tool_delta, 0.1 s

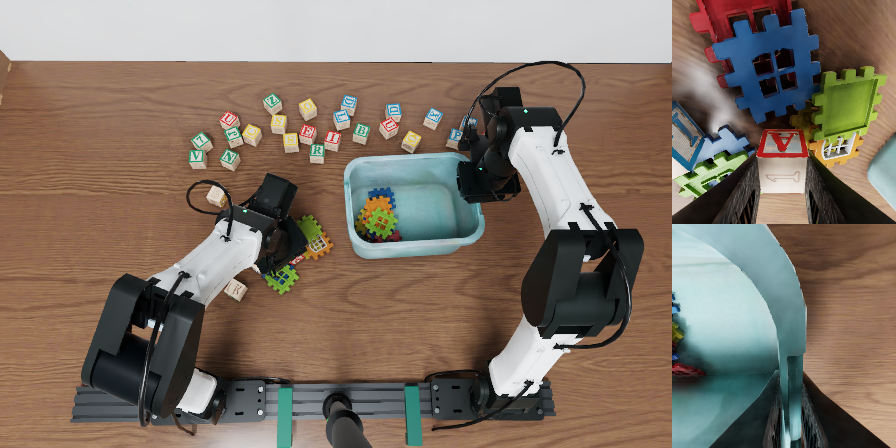R 278 790 346, -1 100 -2, 100 1 7, 13. L -75 862 257, 22 97 13, 81 -26 53, 30. Camera 893, 2 94 35, 100 -2 0

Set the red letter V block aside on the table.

R500500500500500500493 L500504486499500500494
